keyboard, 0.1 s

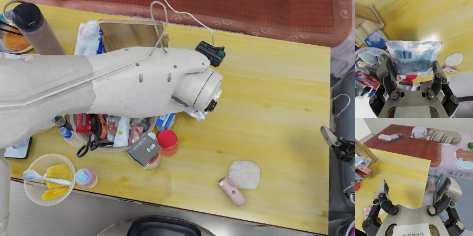R 388 653 220, -10 29 95, 99 -1 10, 126. L 46 735 312, 10 96 27, 87 5 -50, 98. Camera 890, 0 94 33, 100 0 0

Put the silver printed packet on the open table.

L> d20 f15 e1 x19
